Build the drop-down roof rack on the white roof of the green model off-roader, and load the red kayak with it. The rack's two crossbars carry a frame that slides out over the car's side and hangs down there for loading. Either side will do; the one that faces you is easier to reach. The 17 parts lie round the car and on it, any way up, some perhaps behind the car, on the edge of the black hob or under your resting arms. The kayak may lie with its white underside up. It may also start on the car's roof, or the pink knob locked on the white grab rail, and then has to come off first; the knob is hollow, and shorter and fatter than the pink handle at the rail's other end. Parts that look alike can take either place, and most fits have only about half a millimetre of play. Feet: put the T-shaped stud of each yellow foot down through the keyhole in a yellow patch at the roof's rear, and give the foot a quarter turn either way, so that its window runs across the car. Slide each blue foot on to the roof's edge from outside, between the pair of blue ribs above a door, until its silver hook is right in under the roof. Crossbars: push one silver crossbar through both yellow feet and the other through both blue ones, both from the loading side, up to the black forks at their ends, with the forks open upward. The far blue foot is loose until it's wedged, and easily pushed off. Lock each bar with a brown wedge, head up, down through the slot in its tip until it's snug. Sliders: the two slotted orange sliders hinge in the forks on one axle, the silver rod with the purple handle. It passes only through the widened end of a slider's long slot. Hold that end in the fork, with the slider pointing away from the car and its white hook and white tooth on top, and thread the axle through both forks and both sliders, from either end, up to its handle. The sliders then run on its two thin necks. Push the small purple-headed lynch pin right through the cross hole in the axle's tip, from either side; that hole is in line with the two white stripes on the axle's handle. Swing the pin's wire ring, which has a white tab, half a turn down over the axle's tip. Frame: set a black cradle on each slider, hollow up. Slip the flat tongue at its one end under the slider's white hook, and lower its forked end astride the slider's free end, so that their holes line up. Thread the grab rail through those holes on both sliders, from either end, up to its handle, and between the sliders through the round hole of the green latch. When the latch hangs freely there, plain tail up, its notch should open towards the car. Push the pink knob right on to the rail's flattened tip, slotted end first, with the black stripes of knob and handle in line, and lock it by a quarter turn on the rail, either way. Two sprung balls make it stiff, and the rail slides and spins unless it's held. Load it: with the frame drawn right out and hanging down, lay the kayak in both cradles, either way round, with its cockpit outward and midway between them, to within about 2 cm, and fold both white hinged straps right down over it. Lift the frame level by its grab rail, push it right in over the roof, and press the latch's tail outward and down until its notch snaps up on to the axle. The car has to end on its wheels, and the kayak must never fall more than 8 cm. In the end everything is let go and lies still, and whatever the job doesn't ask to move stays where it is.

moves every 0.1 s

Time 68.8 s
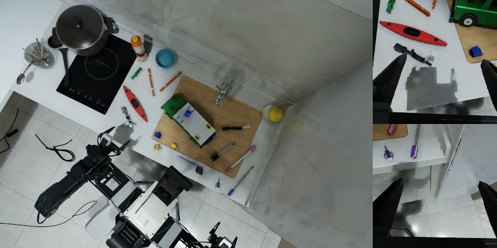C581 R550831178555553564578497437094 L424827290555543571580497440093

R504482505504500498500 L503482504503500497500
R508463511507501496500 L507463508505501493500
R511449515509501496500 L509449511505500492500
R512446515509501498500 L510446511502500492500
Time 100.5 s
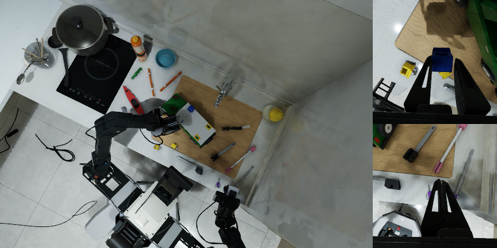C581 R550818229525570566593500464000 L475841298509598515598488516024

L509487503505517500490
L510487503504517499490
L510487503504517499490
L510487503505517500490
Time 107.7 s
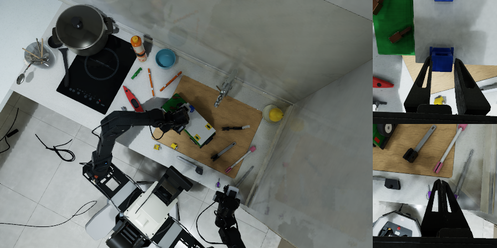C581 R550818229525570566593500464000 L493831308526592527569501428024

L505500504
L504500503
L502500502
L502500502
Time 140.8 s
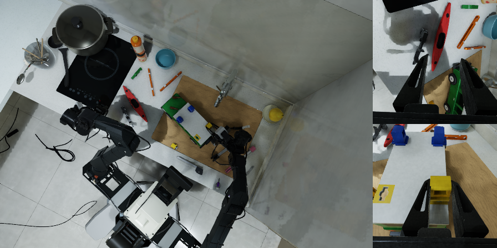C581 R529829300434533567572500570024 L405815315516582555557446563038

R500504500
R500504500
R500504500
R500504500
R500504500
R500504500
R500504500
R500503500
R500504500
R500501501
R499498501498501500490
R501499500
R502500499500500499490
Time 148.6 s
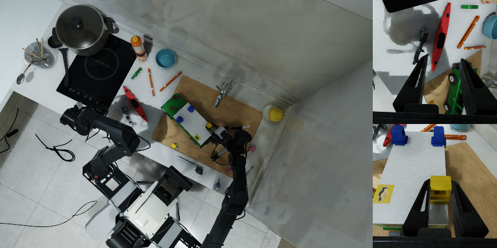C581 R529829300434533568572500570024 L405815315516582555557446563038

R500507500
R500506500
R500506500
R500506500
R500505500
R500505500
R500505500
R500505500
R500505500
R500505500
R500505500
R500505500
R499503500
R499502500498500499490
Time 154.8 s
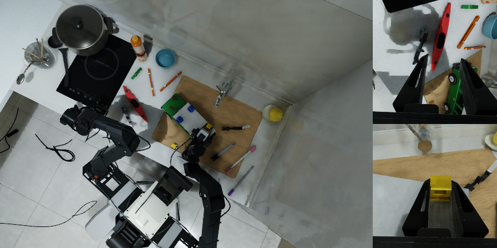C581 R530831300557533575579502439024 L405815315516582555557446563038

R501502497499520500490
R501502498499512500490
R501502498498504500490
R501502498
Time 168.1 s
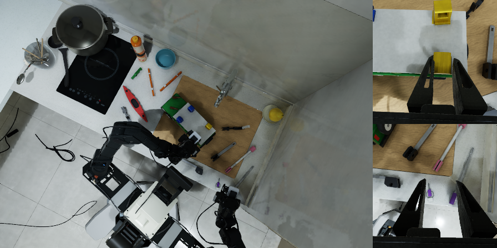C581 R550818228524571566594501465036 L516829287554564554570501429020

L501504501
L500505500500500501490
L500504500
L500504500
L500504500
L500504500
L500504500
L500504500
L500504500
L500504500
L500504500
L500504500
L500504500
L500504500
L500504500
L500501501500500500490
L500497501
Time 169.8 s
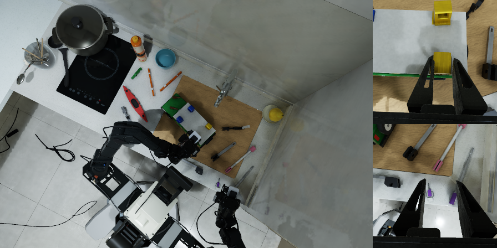C581 R550818228524571566594501465036 L516830287555564554570500429020

L499498501
L499498501
L500500501
L501501501
L501503501
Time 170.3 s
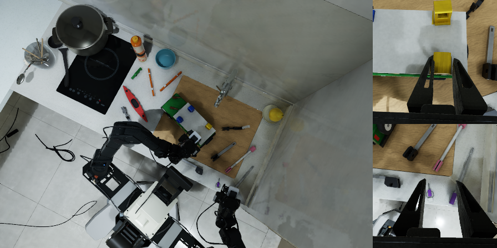C581 R550818228524571566594501465036 L516830287555564554570501429020

L500505501
L500504500
L501504500
L501504501
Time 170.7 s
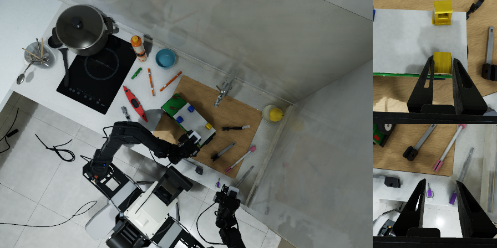C581 R550818228524571566594501465036 L516830287555564554570500429020

L500505501
L500505500
L501504501
L501504501
L500505500
L500505500
L501504501
L501504501
L500505500
L500505500
L501504501
L501499501
L501494501
L501491501501500499490
L501489501
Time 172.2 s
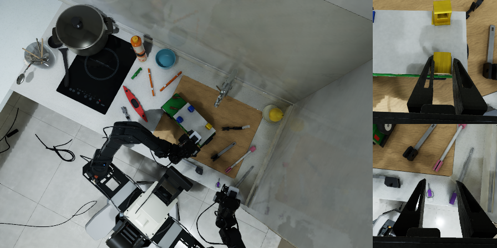C581 R550818228524571566594501465036 L516829287554564554570502428020

L501490501
L501492500
L500493500
L500494500
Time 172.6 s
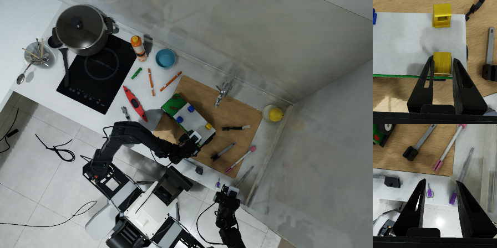C581 R550818228524571566594501465036 L516829287554564555570502429020

L500494500
L500494500
L500495500
L500498500
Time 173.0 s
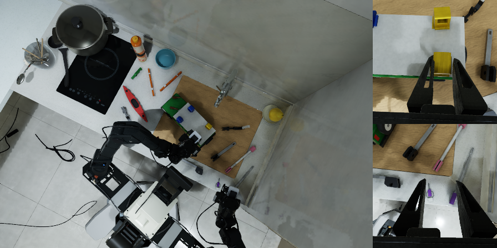C581 R550818228524571566594501465036 L516827287555563555570501429020

hold
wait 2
L499499499499500501490
L498498499498499502490
L499498500
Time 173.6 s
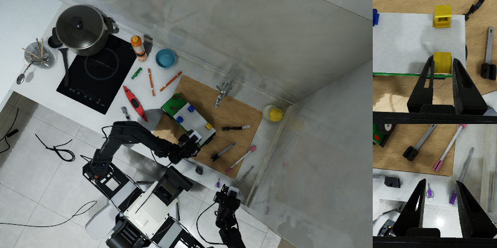C581 R550818228524571566594501465036 L516827287554565554570501429020

hold
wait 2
L500503500
L500505499500501500490
L499507499
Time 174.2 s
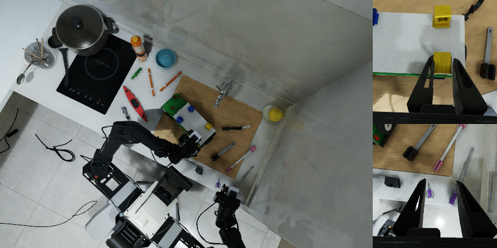C581 R550818228524571566594501465036 L516827287554565554570500429020

L499507499
L500506501
L501505502
L502505502
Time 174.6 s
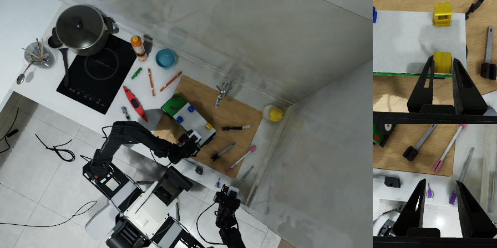C581 R550818228524571566594501465036 L516828287554565554570500429020

L502504501
L500502499
L498501499
L499502500
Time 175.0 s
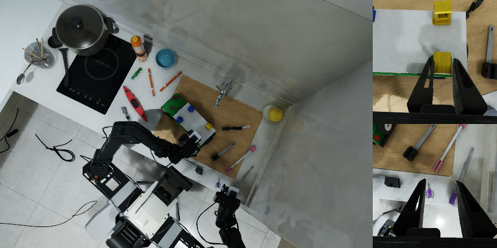C581 R550818228524571566594501465036 L516829287554565553570501429020

L501504501
L501506501
L500507500
L500506500
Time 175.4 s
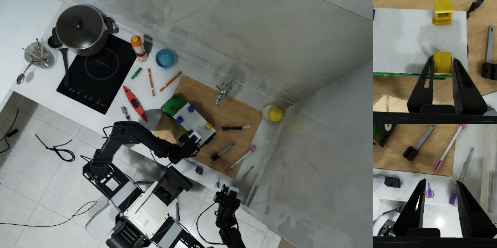C581 R550818228524571566594501465036 L516830287554565554570500429020

L500504500
L500503500
L500503500
L500503500
L500502500
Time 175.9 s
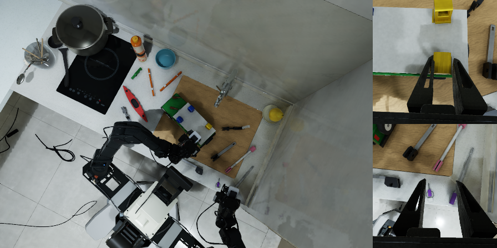C581 R550818228524571566594501465036 L516830287554565554570501429020

hold
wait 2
L500503500
L500505500
L500504500
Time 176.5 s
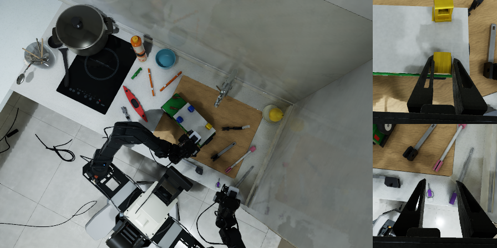C581 R550818228524571566594501465036 L516832287554565554570501429020

hold
hold
hold
L500500500500507500490
L501500500500515499490
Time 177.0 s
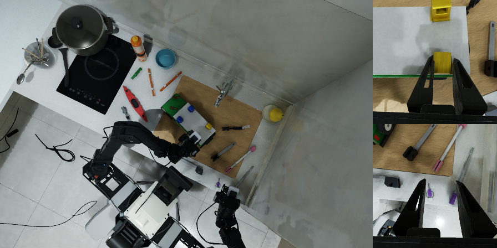C581 R550818228524571566594501465036 L516832287558565550565502424020

L500499500499518499490
L500500500499518499490
L500500499499517499490
L500500499499517500490
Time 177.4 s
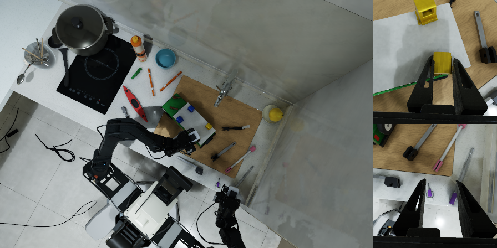C581 R550818228524571566594501465036 L516832287569564533543501410020

L500500499500518500490
L500500499499518499490
L500500499499517500490
L500500499500517500490
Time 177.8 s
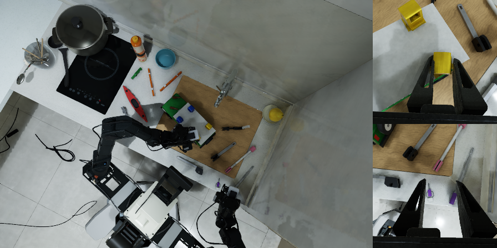C581 R550818228524571566594501465036 L516832286575564514518501402020

L500500500500518500490
L499500500499518500490
L499501500499517501490
L499502500500517501490
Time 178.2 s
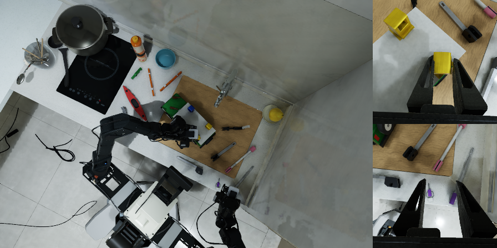C581 R550818228524571566594501465036 L516832286577564496494501400020

L500502500500517501490
L499502499499517501490
L499502499499517502490
L499502500499517502490
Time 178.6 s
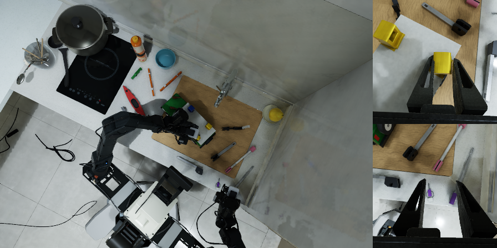C581 R550818228524571566594501465036 L516832286574564477469502405020

L499502500499517502490
L499502499499518501490
L499502499499518501490
L499502499499518502490
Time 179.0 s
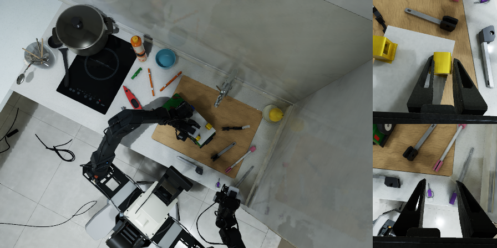C581 R550818228524571566594501465036 L516832285564564457443502418020

L499503498499518502490
L499503498499518502490
L499503498499510502490
L499503499499503502490
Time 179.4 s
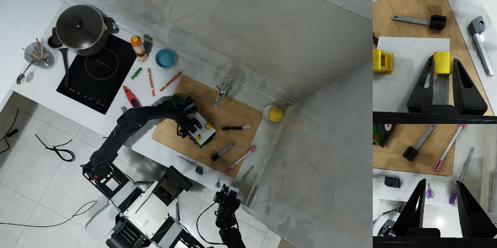C581 R550818228524571566594501465036 L516832285555564446429502430020

L499502499
L499502499
L499501499
L499501499
L499501499
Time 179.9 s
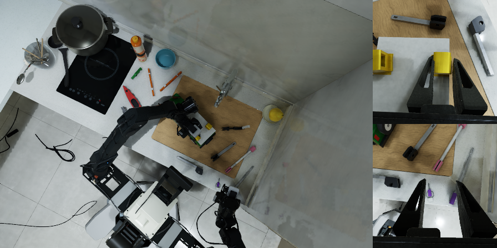C581 R550818228524571566594501465036 L516832285554564446428502430020

L499501499499500501514
L499501499499500501513
L499501500500500500510
hold
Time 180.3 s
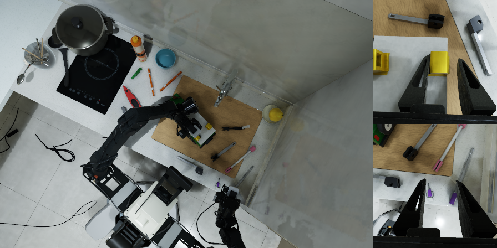C581 R550818228524571566594501465036 L515832285553564445428500431031

hold
hold
L495492506
L489485512
